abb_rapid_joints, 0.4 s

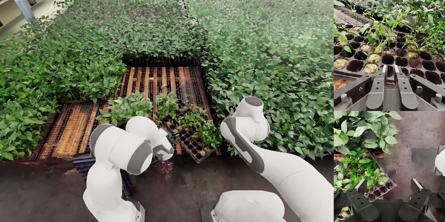R joints -1 -40 1 -153 0 114 45, 334 -305 299, 0 -1 -100, -100 1 0, 85. L joints -39 16 10 -141 -149 140 111, 474 -19 98, 55 -68 -49, -73 -67 11, 14. Camera -93 62 1107, 62 -1 -79, -1 -100 1
T_ROB_R: MoveAbsJ [-1.1,-40.1,0.5,-153.4,0.0,113.6,44.7], vmax, fine, tool0;
T_ROB_R: g_MoveTo 84.9;
T_ROB_L: MoveAbsJ [-39.0,16.1,9.5,-140.8,-148.8,139.6,111.5], vmax, fine, tool0;
T_ROB_L: g_MoveTo 13.8;

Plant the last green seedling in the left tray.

T_ROB_L: MoveAbsJ [-40.0,20.9,8.7,-133.7,-150.4,142.1,110.5], vmax, fine, tool0;
T_ROB_L: g_MoveTo 14.4;
